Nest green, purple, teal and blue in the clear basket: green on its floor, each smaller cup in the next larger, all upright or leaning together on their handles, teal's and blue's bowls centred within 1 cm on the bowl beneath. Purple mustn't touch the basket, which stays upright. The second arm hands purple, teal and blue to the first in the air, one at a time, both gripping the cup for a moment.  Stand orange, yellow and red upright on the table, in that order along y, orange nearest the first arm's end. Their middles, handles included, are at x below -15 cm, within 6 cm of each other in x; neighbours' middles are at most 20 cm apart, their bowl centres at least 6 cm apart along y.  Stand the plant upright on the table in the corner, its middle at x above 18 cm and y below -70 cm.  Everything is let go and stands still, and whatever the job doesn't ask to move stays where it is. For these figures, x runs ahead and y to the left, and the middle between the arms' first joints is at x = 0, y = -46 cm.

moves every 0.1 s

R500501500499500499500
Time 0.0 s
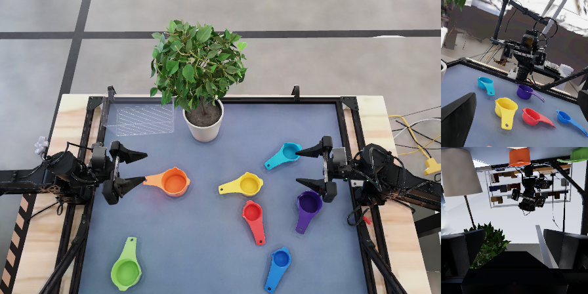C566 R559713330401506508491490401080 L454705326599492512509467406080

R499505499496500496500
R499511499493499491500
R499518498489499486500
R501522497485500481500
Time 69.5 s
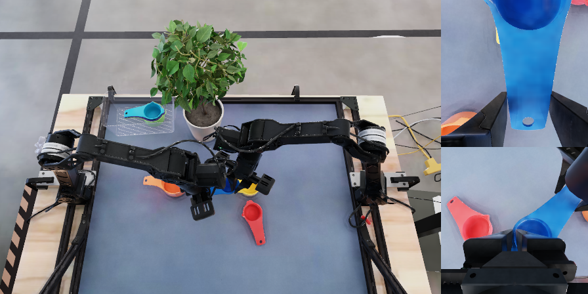C566 R515733317474587457414500551005 L494734316526596505528497404031

R500499500500500500521
R500500500500500500521
R500500500500500500516
hold
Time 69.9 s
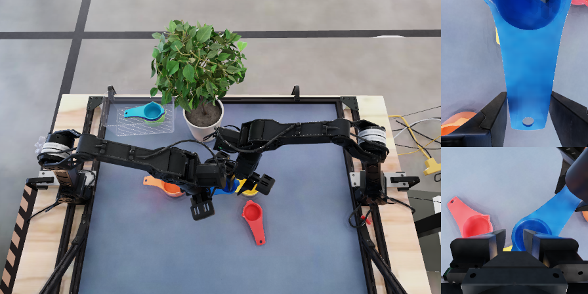C566 R515733317474587457414500551024 L494734316526596505528497404031

hold
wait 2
R502495503
R503489505
R502491504
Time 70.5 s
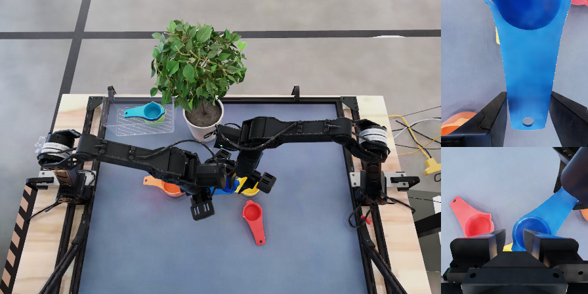C566 R516730318475587457414500551024 L494734316526596505528497404031

R502492504
R503491505
R502491504
R502492504
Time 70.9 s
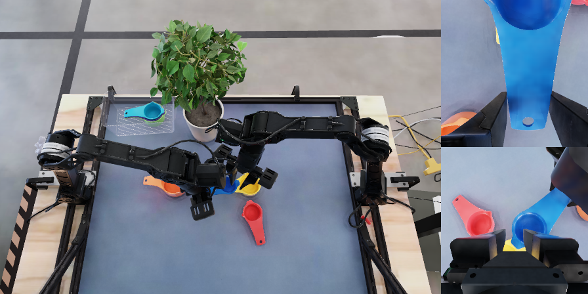C566 R517727319475587457414500551024 L494734316526596505528497404031

R502492504
R502491504
R504490505 L495497498
R504488506 L490494497
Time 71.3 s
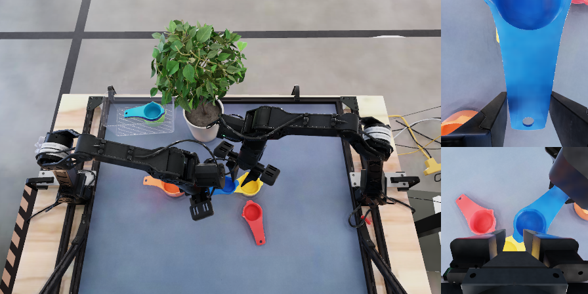C566 R518724321475587457414500551024 L493733316526596504527497404031

R504487507 L488492496
R502490505500500500539 L491495498
R502493503500500500539 L495496499
R502495502500500500526 L496498499
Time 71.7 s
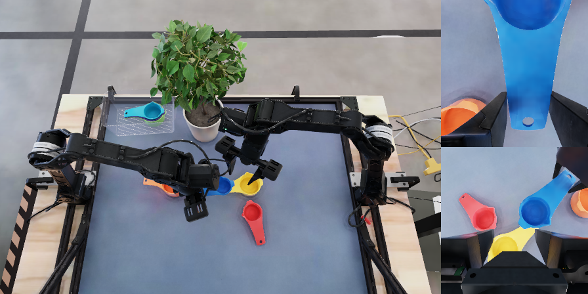C566 R519720323475587457414500551059 L490731315527596504527497404031

R501496502500500500507 L496498499
R501495503 L495497499
R502496503 L495498499
R501495502 L496497499
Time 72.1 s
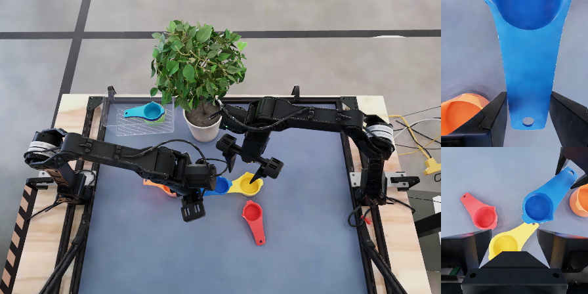C566 R519718324475587457414500551062 L488730315527596505527497404031

R501495502 L496498498
R501495502 L496497499
R501497501 L497498499
L499500500
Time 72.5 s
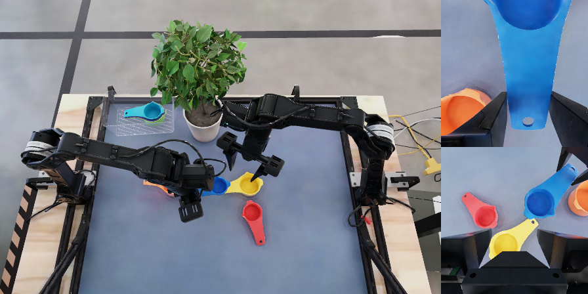C566 R520717324475587457414500551062 L487729314527596505527497404031

hold
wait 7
L497498504
L488494513500501501490
L474489525501501502490
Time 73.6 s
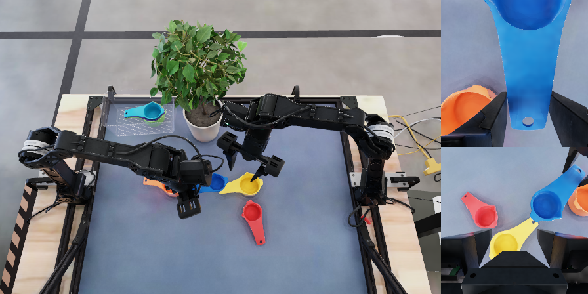C566 R520717324475587457414500551062 L484727318526596505527497404031

L460485534501502503490
L448484539501503504490
L437485538501503504490
L430488532501504503490
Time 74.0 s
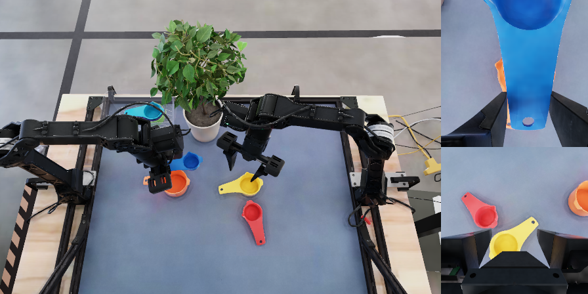C566 R520717324475587457414500551062 L463720333522597505524499403031

L426492524500504503490
L426497515499504503490
L430502506499504502490
L438506499500503502490
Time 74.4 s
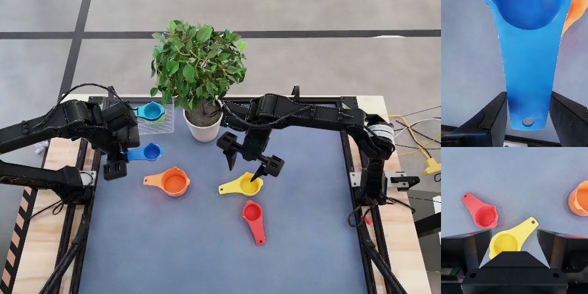C566 R520717324475587457414500551062 L434719338520598502519498402031

L448509493500503502490
L459510491
L471509491499502500490
L484505494
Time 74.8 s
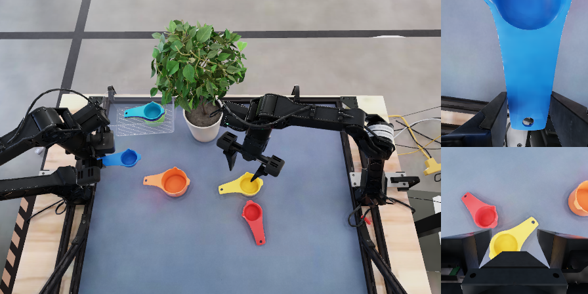C566 R520717324475587457414500551062 L419722335519598501516498401031

L493502497
L498501499
hold
hold
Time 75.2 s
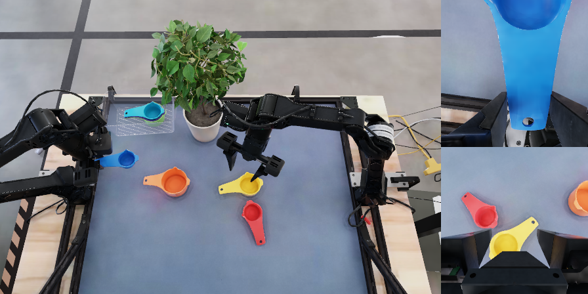C566 R520717324475587457414500551062 L418722335519598501516497401031

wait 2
L502499502
L508495510500501500490
L514491521500502499490
L520489533501503499490
L522489545501503499490
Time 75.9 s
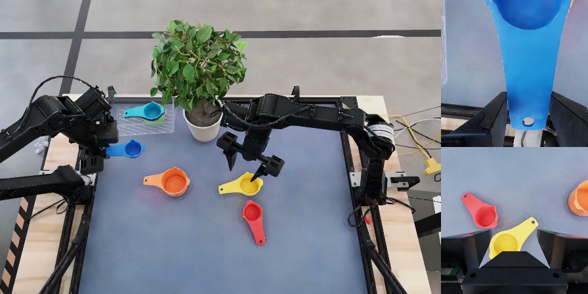C566 R520717324475587457414500551062 L424718344521598501514498401031

L522492555501503499490
L518496564501503498490
L512501569502504498490
L505507571502504498490
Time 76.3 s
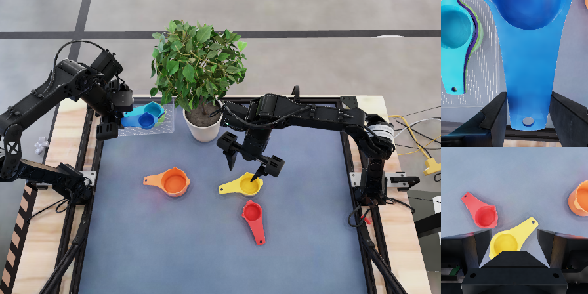C566 R520717324475587457414500551062 L431719370523597500509498400031

L499511567502503498490
L494513558502502498490
L492512545502502498490
L495508527
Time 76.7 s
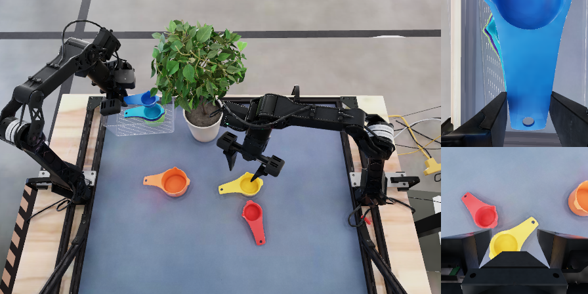C566 R520717324475587457414500551062 L429724390526597501506499400031

L498503511
L500500503
hold
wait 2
R499501502502500501500
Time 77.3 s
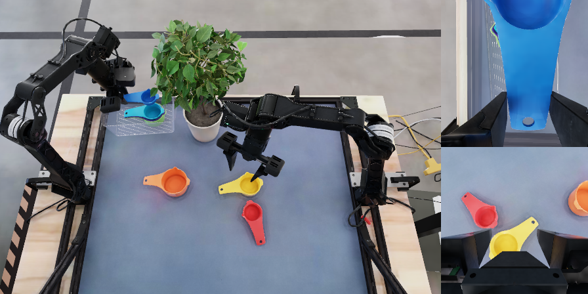C566 R520717324474587457414500551062 L428724392526597501505499400031

R496504504505497503500
R492510508510494505500
R488514512515491507500
R484517516520489509500
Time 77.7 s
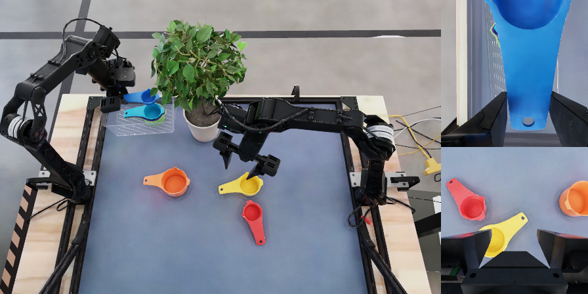C566 R516721328471590468410485541062 L429724392526597501505499400031

R480518520525487511500
R477518523528486511500
R475515525532486511500
R473511526534485511500
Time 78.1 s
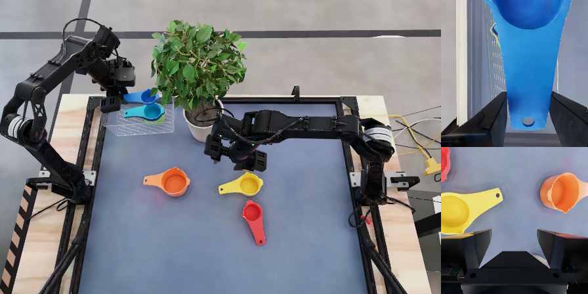C566 R507727336460591497409460511062 L428724392526597501505499400031

R473507527537486510500
R474502527538488509500
R477497525539490508500
R481491523539492506500
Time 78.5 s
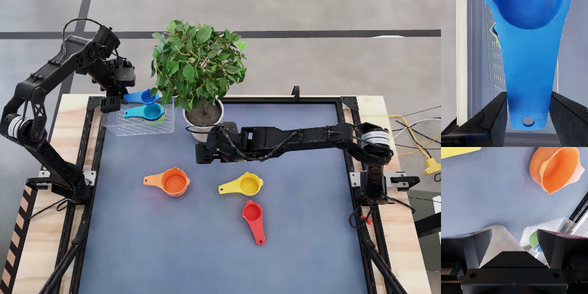C566 R497728346446577533416454471062 L429724392526597501505499400031

R486486522539495504500
R492484519537498502500
R497482515535501501500
R502480512532505501500
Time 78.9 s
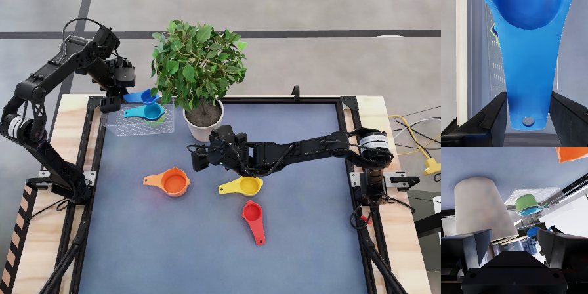C566 R494722353442550564419472448062 L428724392526597501505499400031

R507481508529507499500
R512483506525508498500
R515485504521509498500
R516488502517509497500
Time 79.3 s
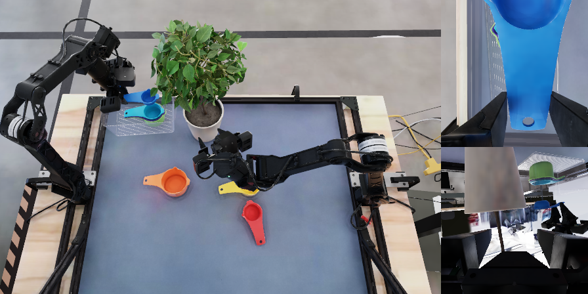C566 R498715355449526582414492450062 L429724392526597501505499400031

R516490501513509497500
R514493500510507498500
R511496500507506498500
R507499500504504499500
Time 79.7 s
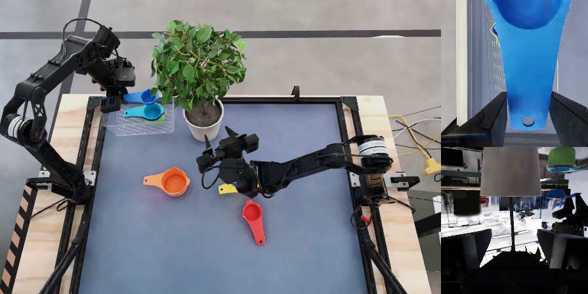C566 R502712356458515589410500457062 L429724392526597501505499400031

R503500500
hold
hold
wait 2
R498501506 L500504499
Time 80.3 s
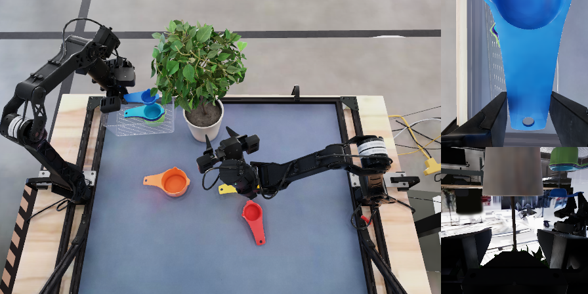C566 R503712356458515590409500458062 L429725392526597501505499400031

R495501511 L500508500
R494501514 L500510500
R494501514 L500510500
R494501512 L499509500
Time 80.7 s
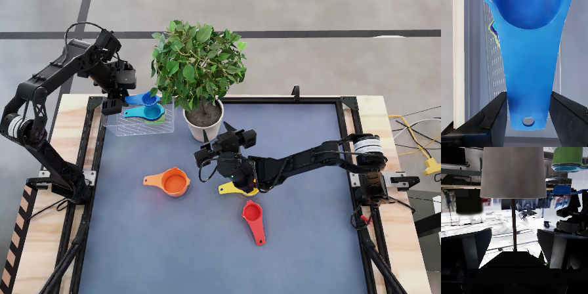C566 R500713361459515590409500458062 L428728392526597501505499400031

R493501512 L500509500
R494501513 L500510500
R494501513 L500510500
R493502513 L500510500
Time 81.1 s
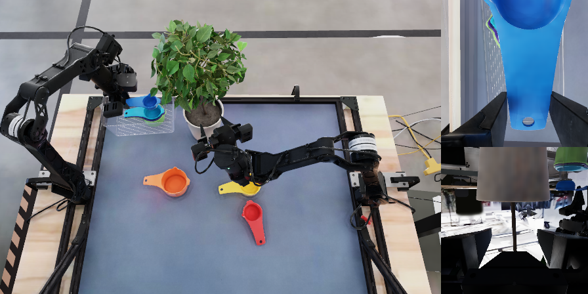C566 R498714366459515590409500458062 L428732392526597501506499400031

R495500509 L501507500
R496500509 L500507500
R495501511 L500508500
R494502514 L500510500
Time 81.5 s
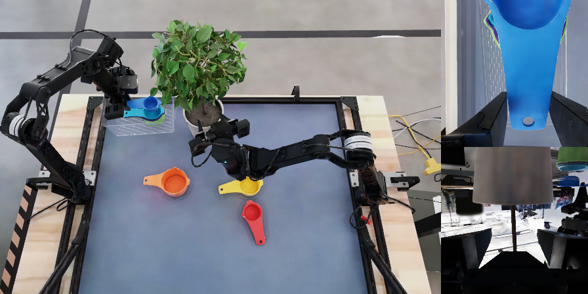C566 R496714370459515590409500458063 L428735392526597501506499400031

R494501512 L500508499
R494501512 L500507500
R494501512 L500508500
R494501513 L500509500
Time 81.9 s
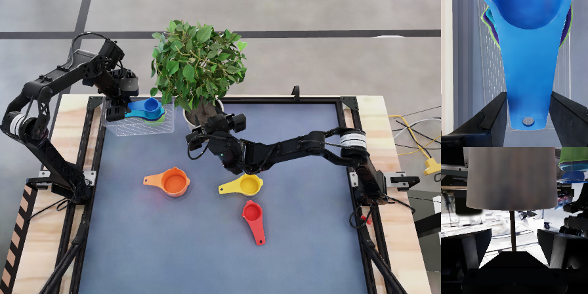C566 R494715375459515590409500458063 L428737392526597501506499400031

R494501514 L500509500
R493501514 L500509500
R495501511 L500506500
R496501510 L500505499
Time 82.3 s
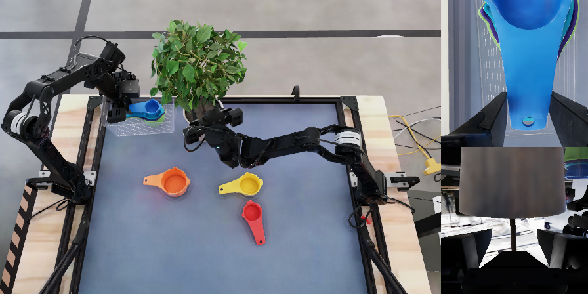C566 R492716380459516590409500458063 L428740392526597501506499400031

R495501511 L501506500
R496500508501500500460 L500504500500500500514
R498500503501500500460 L500502500500500500514
R499499500501500500460 L500501499500500500512
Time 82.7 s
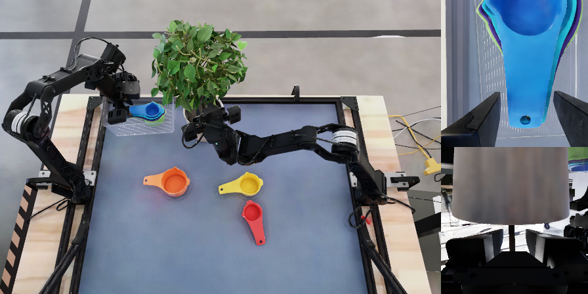C566 R491716382459515590409501458025 L428741392526597501506499400042

R500499500500500500470
R500500500500500500482
R499500499500499500493
R499500499500499501493
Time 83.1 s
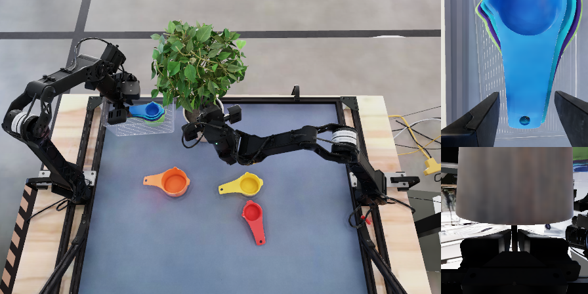C566 R491716383460515590409502459009 L428742392526597501506499400043

R500500500500500501493
R500493500 L500497500
R500489500 L500494500
R500484500 L500491500
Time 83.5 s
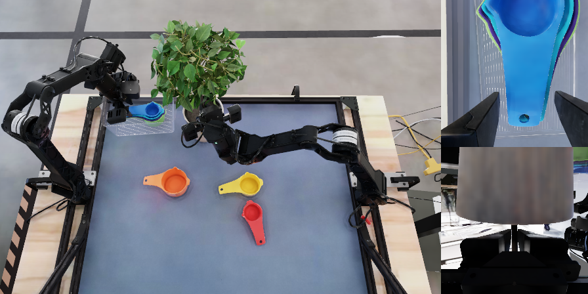C566 R491716382459516590409503458009 L428740392526597501506499400043

R500480500 L500491500
R500483500 L500494500
R501480500 L500493500
R501476501 L500490500
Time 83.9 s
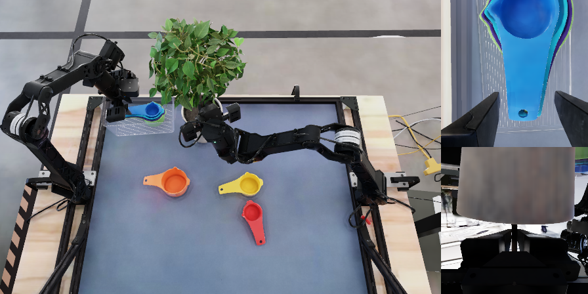C566 R490713381458518589410504457009 L428737392526597501506499400043

R501480502 L501493500
R501479502501501503493 L501492500
R502478502 L500489500
R502475502 L500485500
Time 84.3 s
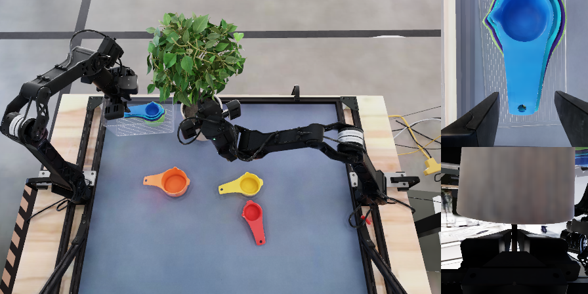C566 R490709381458518589410504457009 L428733392526597501505499400043

R502473502501501503493 L500484500
R502478502501501503493 L500489500
R502481501 L500489500501500500489
R502480501 L500488500500500500489
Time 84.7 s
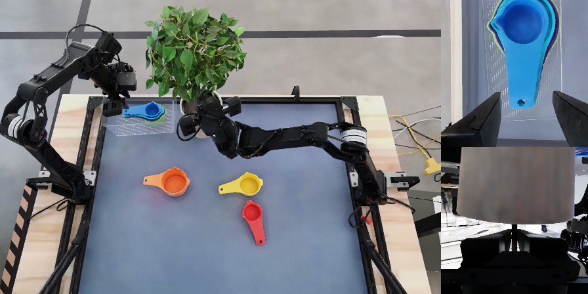C566 R490705382458518589410504457009 L428729392526597501505500400037

R502480501 L500488501500500500493
R502483501 L500494501
R502487501
R502489501
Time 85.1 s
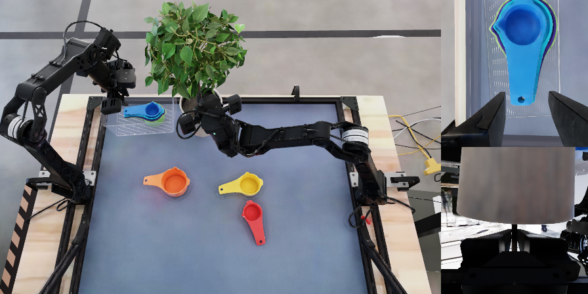C566 R490703382458518589410504457009 L429726392526597501505500400033

R502489501
R502489501
R502489502
R501492501
R500495500
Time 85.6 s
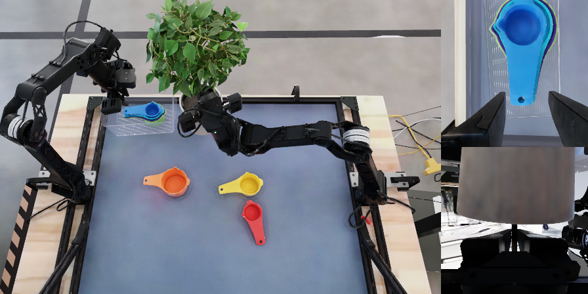C566 R490700382458516589410502457009 L429726392526597501505500400033

hold
hold
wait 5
R504498502
R513495504500502500493
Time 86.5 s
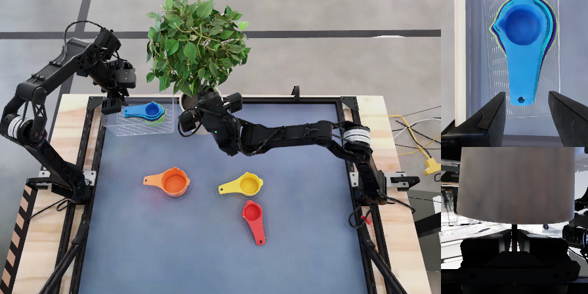C566 R491700382459516590409502458009 L429726392526597501505500400033

R526490508500504500493
R540486512500505500493
R553484514499507500493
R563484514499508500493
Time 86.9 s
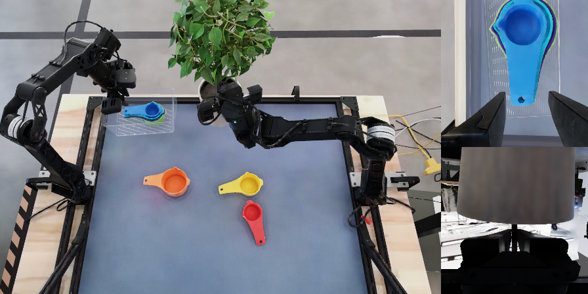C566 R508693387466516593406502465009 L429726392526597501505500400033

R572487513500509499493
R578492510500510499493
R582497506500510499493
R583503502499510499493
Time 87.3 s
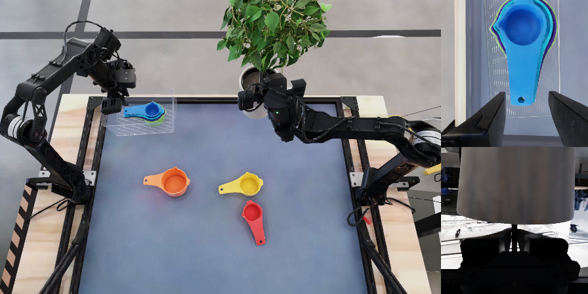C566 R539689390479516596402502478009 L429726392526597501505500400033

R581509498499510500493
R576515495500510500493
R570519493500510499493
R562521491500509499493
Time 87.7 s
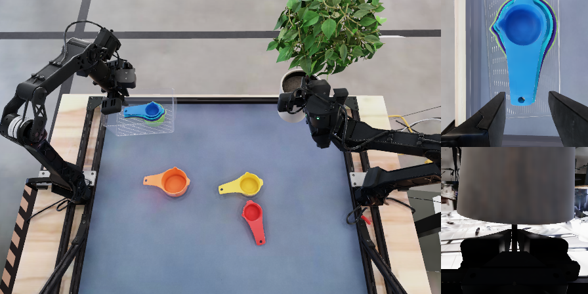C566 R569693388492516598400502492009 L429726392526597501505500400033

R552521491500508499493
R542521492499506499493
R530517494499504500493
R517511496
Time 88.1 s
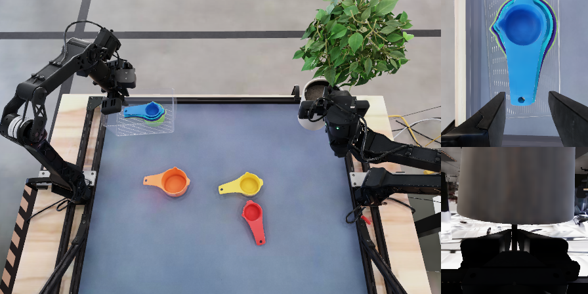C566 R585700385500516599400502499009 L429726392526597501505500400033

R506505499
R500502500
R499502500
hold
